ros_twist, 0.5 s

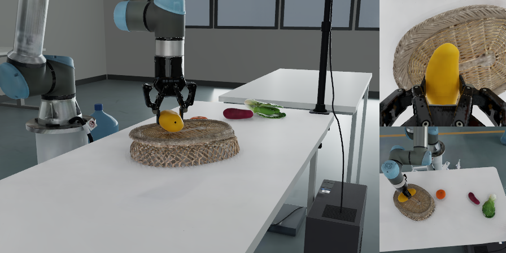R 564 70 97, -1 0 -100, 42 91 0, 58. Camera 1489 -601 363, -76 61 -24, 62 78 0

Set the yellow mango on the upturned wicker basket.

twist: {linear: {x: 0.000, y: 0.000, z: -0.009}, angular: {x: 0.00, y: 0.00, z: 0.00}}
gripper: {position: 0.018}
